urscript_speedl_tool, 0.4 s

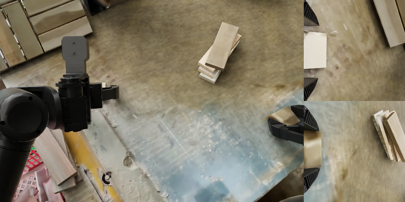R 322 657 287, -30 74 60, 90 0 44, 65. L -151 661 364, -2 82 57, 100 0 3, 90. Camera 670, 0 89 45, 100 0 0

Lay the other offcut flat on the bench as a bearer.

speedl(in_tool([0.000, 0.000, 0.000, 0.00, 0.00, 0.00]), a=5) # right
rq_move(107) # right
speedl(in_tool([0.004, 0.001, -0.004, -0.01, 0.00, 0.00]), a=5) # left
rq_move(106) # left
